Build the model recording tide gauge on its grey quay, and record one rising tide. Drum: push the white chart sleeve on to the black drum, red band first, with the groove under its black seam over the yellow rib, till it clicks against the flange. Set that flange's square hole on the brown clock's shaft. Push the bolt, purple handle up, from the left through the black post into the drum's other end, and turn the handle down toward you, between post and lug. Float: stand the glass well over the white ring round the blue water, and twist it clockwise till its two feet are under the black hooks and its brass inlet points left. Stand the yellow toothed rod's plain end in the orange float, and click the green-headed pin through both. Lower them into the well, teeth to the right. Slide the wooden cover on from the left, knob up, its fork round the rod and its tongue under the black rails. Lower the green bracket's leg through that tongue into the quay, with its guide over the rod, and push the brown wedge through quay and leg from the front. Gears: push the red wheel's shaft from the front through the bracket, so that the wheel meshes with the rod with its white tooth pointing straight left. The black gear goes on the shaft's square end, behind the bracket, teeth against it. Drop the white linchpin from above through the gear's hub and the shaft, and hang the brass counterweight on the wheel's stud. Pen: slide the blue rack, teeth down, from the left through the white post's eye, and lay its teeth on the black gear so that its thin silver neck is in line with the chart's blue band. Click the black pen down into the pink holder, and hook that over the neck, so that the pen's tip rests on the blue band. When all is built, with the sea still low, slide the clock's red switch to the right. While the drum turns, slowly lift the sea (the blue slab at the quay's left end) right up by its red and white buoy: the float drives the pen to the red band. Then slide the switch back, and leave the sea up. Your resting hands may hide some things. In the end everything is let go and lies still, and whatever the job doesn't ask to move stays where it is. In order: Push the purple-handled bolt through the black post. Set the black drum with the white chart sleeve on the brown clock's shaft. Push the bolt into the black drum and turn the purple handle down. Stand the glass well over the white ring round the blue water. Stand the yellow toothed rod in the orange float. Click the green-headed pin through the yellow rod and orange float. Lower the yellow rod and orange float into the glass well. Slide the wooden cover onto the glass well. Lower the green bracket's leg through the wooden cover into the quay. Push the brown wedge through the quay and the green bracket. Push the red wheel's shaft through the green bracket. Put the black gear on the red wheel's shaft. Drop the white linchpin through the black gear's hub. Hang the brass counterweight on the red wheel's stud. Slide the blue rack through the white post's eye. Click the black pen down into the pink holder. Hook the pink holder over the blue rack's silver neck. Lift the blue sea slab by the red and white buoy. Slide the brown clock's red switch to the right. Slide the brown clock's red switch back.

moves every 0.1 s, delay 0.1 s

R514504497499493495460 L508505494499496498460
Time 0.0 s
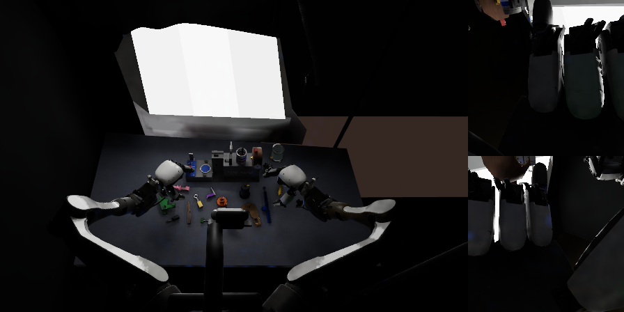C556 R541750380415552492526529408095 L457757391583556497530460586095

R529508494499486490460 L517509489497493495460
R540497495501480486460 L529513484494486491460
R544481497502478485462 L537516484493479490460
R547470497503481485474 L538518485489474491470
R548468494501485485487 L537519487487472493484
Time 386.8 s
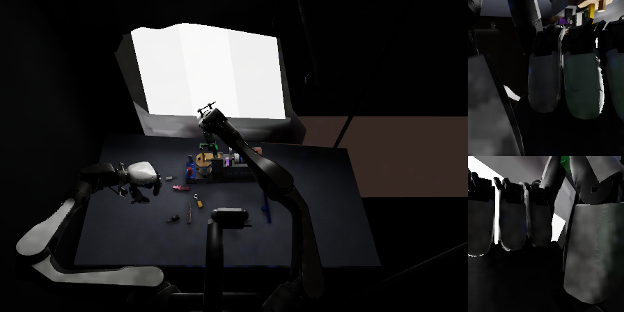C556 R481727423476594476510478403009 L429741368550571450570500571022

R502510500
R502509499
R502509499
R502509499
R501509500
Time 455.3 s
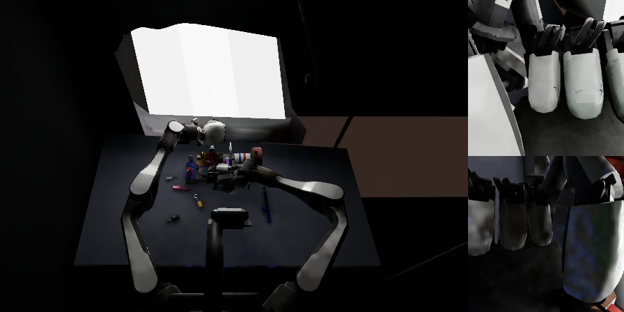C556 R479750402429511570490401505000 L481746446502597525600496507024

hold
hold
hold
R500499502 L502497502
R500499504 L503494502499500499490
R500499503 L503494502
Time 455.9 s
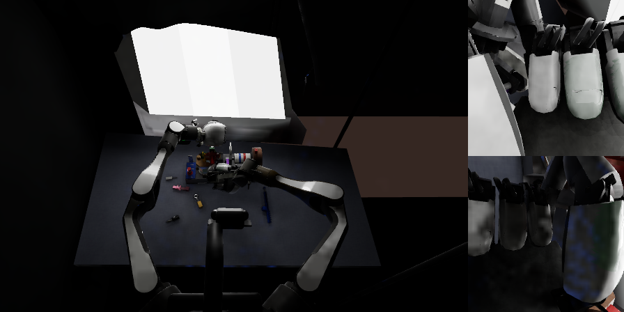C556 R479750402429511570490401505000 L481747446502597524600496507024

R501500503 L503494502
R500500503 L502496502
R500500505 L501497501
R500499505
R500499504
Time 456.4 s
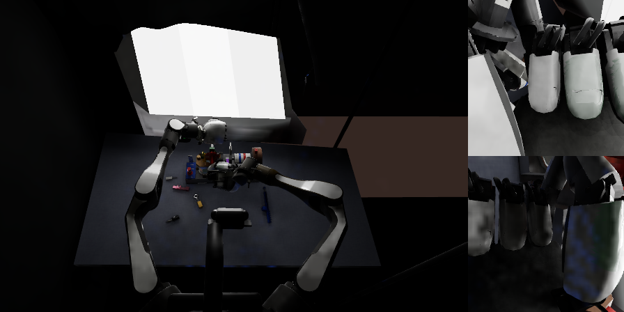C556 R480750404429511570490401505000 L482745447503597524600495507024

R500499504
R501499503
R501499503
R501499502
R501500502
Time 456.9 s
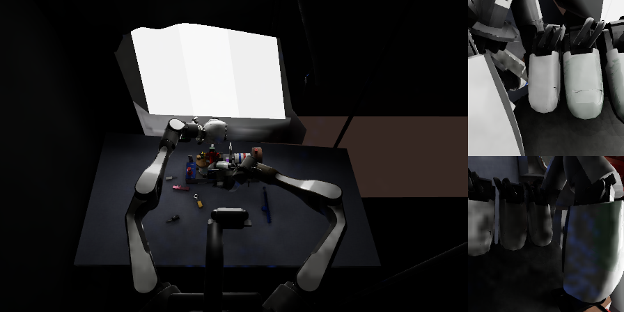C556 R479750404429511569490401505000 L482745447503597524600495507024

R501499502
R501500502
R501500502
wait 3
L498500499498499500490
L496501498497499500490
L497500498
L498501497498500500490
L499501496497500500490
L500500497
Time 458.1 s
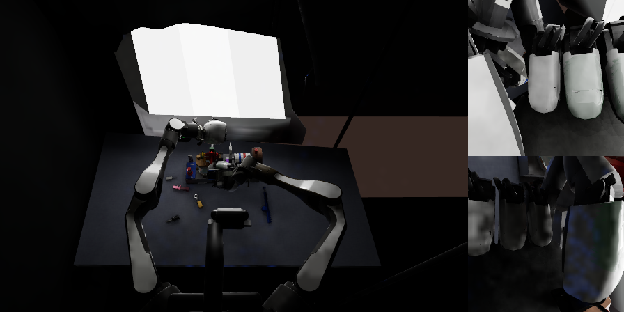C556 R479750404429511569490401506000 L482745445503598520600495508024

L500500497498499500490
L499500496
L499501495499500500490
L498502493
L498503493
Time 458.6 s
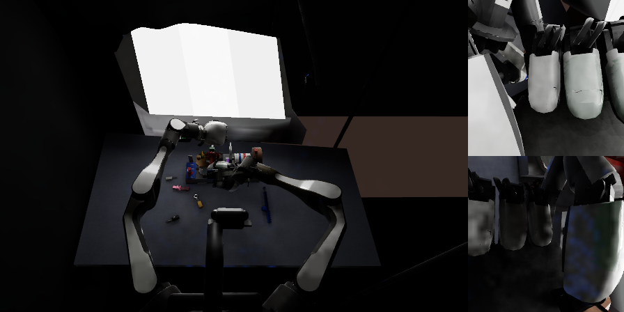C556 R479750404429511569490401505000 L483745443503598517600496508024

L498502493
L499502492
L499501493
L499501492
L499502490
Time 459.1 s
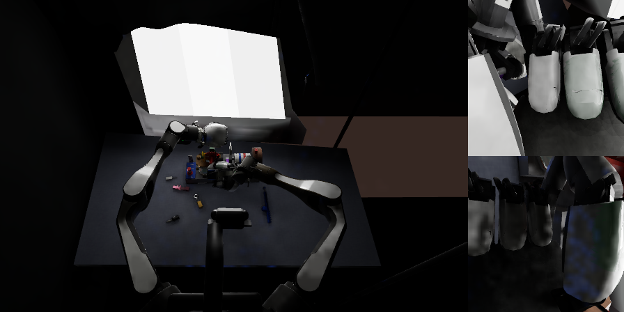C556 R479750404429511569490401506000 L482745441502598518600496509024

L500502490
L500500500500500500490
L500500500
hold
hold
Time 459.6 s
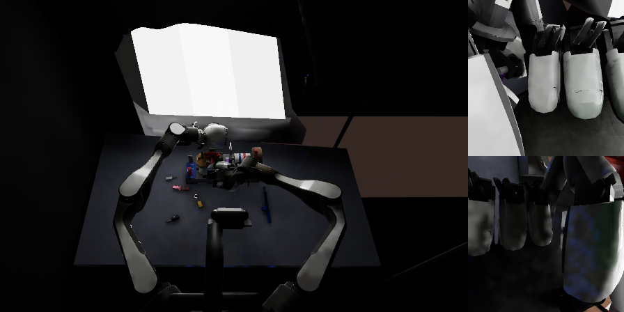C556 R479750404429511569490401506000 L482745440502598519600496509024

hold
L503503498498501500490
L505504497497503499490
L505504497497503499490
L500503498
L497503497499499500490
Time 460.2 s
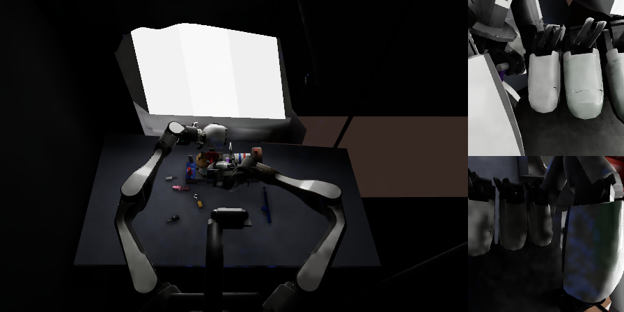C556 R479750404429511569490401505000 L482745439503599516600495507024

L496502498
L498502495
L500503493
L501503491
L501503489
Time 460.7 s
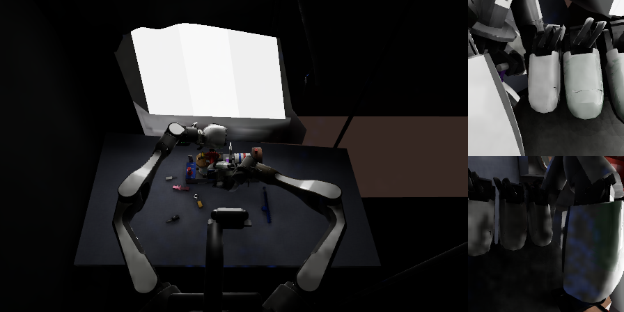C556 R479750404429511569490401506000 L482745439503598518600496509024

L501503489
L502504488497502500490
L500500500500500500490
L500500500
hold
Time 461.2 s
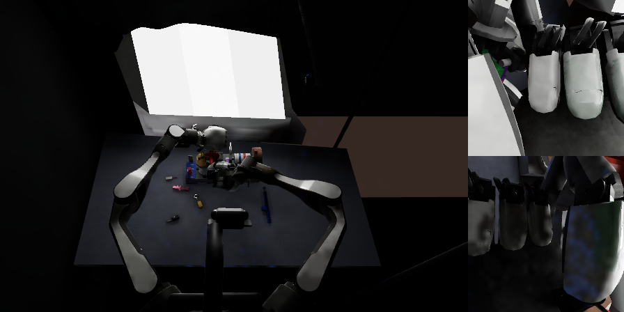C556 R479750404429511569490401506000 L482745437502598518600496509024

hold
hold
hold
L504502499498502499490
L507503498496503499490
L505503498497502500490
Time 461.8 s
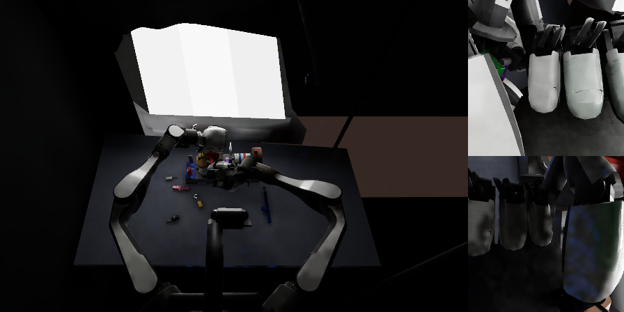C556 R479750404429511569490401506000 L482745437503598517600495508024

L501502498
L497502497499499501490
L497502496
L499502494
L500502492
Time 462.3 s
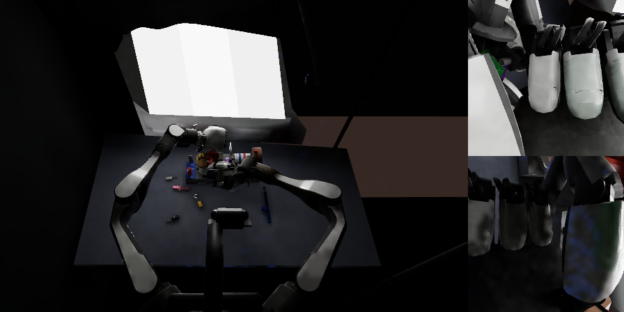C556 R479750404429511569490401506000 L482745436503599516600496509024

L501503491
L502503492
L501503495
L501503496
L501503497
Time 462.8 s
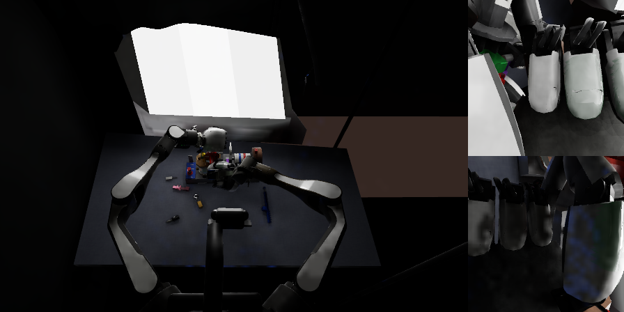C556 R479750404429511569490401506000 L482745435503599516600496509024

L501502497
L500502497
L500502498
L500502498
L501502498
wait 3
L500499499
L501497499500500499490
L502497498
L502499496
L502498498
L502498499
